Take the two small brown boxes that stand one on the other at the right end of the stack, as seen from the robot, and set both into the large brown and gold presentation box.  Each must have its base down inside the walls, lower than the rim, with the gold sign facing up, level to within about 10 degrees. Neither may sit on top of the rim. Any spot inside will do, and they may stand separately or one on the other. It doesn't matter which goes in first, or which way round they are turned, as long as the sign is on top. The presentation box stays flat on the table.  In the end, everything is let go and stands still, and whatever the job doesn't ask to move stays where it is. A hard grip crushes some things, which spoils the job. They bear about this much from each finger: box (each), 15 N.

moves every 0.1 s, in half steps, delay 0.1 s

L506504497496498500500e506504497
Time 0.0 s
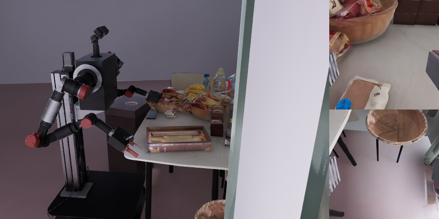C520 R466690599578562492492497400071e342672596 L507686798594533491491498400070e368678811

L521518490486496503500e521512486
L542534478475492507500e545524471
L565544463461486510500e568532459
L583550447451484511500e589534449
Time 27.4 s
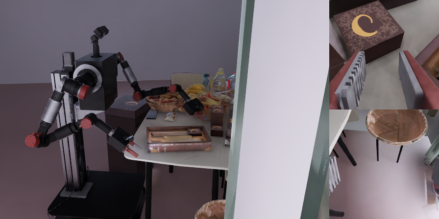C520 R466690599578562492492497400071e342672596 L569696731561562451438500422026e457667786

L506508497
L506508499
L506506499
L506506497
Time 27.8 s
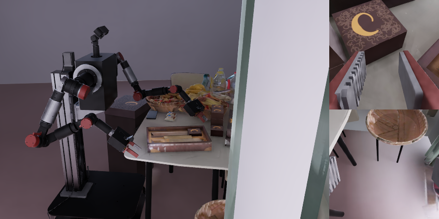C520 R466690599578562492492497400071e342672596 L571698731561562451438500422026e457666786

L506506497
L506506497
L506506497
L504506500
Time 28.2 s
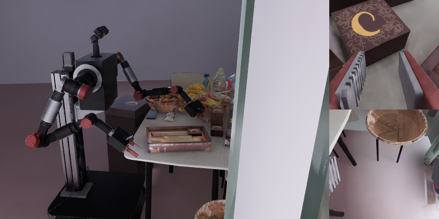C520 R466690599578562492492497400071e342672596 L572699731561562451438500422026e458665786

L502508500
L502508498
L502508498
L502508498
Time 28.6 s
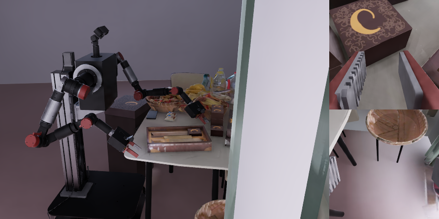C520 R466690599578562492492497400071e342672596 L572701730561562451438500422026e458665786

L502510498
L502510500
L502508500
L502508498
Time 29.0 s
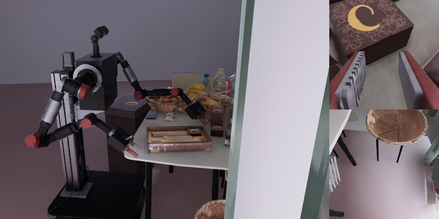C520 R466690599578562492492497400071e342672596 L573703730561562451438500422026e458665785

L502508498
L502510500
L502508498
L502506498
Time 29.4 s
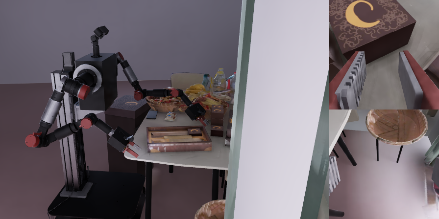C520 R466690599578562492492497400071e342672596 L573705730561562451438500422026e459665785

L500506498
L498508498
L498508498
L498508496
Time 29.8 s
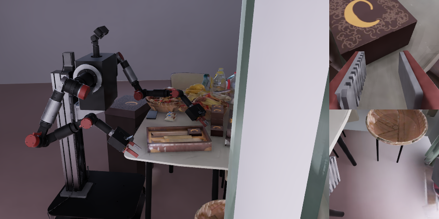C520 R466690599578562492492497400071e342672596 L573706729562562451438500422026e459665785

L498508496
L500508498
L498504496
L495500492
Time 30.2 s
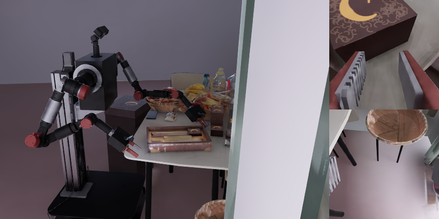C520 R466690599578562492492497400071e342672596 L573708729562562451438500422026e458665785

L495500494
L495502494
L495502494
L496500496
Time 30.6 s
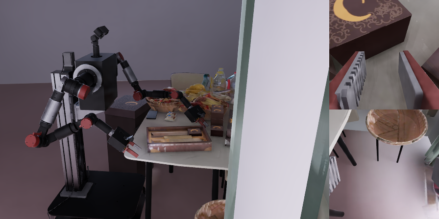C520 R466690599578562492492497400071e342672596 L572708728562562451438500422026e457666784

L495500494
L495502492
L495502494
L495500494
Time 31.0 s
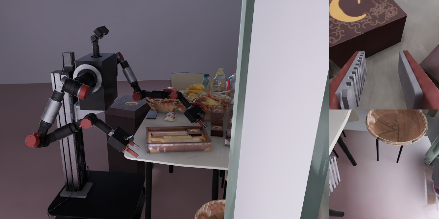C520 R466690599578562492492497400071e342672596 L572708727562562451438501422025e457666783

L493502493
L495502494
L498502498
hold
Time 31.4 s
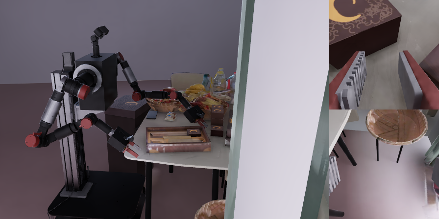C520 R466690599578562492492497400071e342672596 L571708726562561451438500422025e456667783

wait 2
L496500496
L493500493
L493500493
L495500494
L498502496
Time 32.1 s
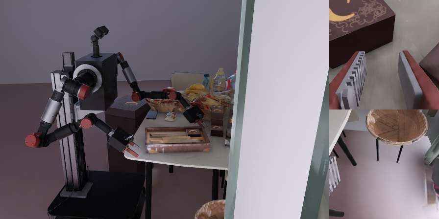C520 R466690599578562492492497400071e342672596 L570708725562562451438500422025e455667782

hold
L507488507
L516478515
L523480508498492496500
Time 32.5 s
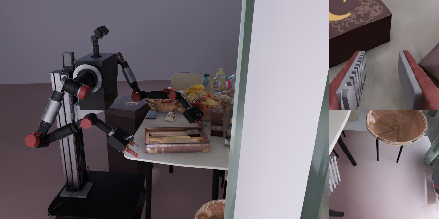C520 R466690599578562492492497400071e342672596 L569707724561562451438500422025e455667781

L526482497497484492500
L520486494497484494500
L517488492497486494500
L520488494497486494500
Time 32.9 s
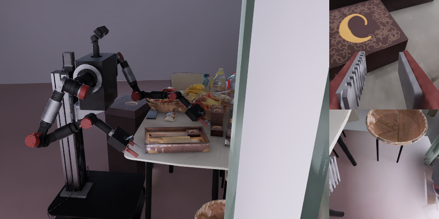C520 R466690599578562492492497400071e342672596 L575703725569558456446501416025e455666778

L518490494497486494500
L512492495500490496500
L512494495500490496500
L514496495498488496500
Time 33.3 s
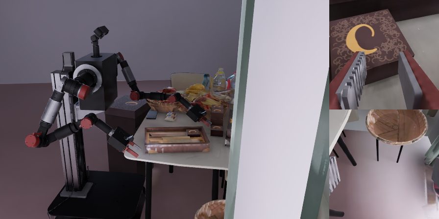C520 R466690599578562492492497400071e342672596 L578702724574556462454501411025e454664772

L514498495498490496500
L514498495498492496500
L512496497500492496500
L510496497500492496500
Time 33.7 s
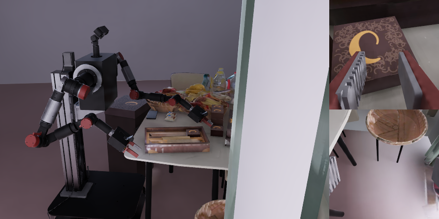C520 R466690599578562492492497400071e342672596 L580702723578553467461501408025e453662768

L508498497500494496500
L508498497500494498500
L510496497498494498500
L510496497498494496500
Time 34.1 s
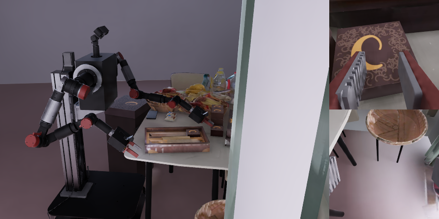C520 R466690599578562492492497400071e342672596 L582702723581551471466501406025e453660764

L510498497500492496500
L510498497500492496500
L510494495500494496500e508494501
L510498497500494496500e509496505
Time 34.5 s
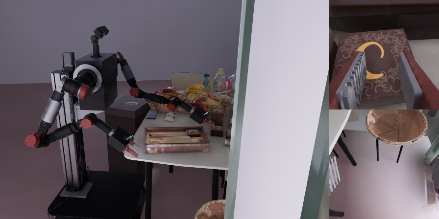C520 R466690599578562492492497400071e342672596 L584701722584549475472500404025e453658762

L510498497500494496500
L506498499
L504498500
hold
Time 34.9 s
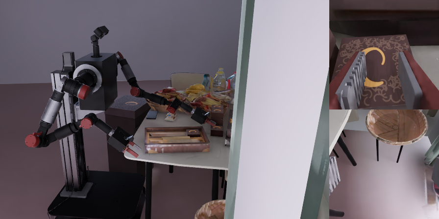C520 R466690599578562492492497400071e342672596 L586701722585547478475500403025e455657762

hold
hold
hold
L502502500500500500517
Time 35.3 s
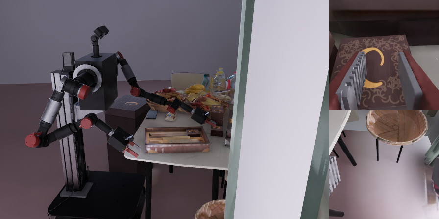C520 R466690599578562492492497400071e342672596 L586701722585547478475500403025e455657762

L504504500500500500517
L506506501500500500509
L508508501
L508508501
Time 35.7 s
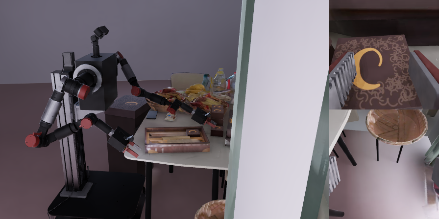C520 R466690599578562492492497400071e342672596 L586702721585547478475499403042e456656763

L506506501
L506506501
L506506501
L504508502
